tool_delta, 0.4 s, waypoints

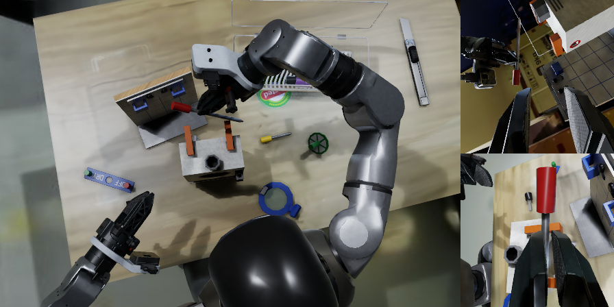R -45 711 195, -69 63 -37, -15 38 91, 5. L -138 756 51, 56 12 82, -45 88 18, 26. Camera 931, 0 99 17, 100 0 0

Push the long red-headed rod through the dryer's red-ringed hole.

R518442532529528497495 L515484504515507536499
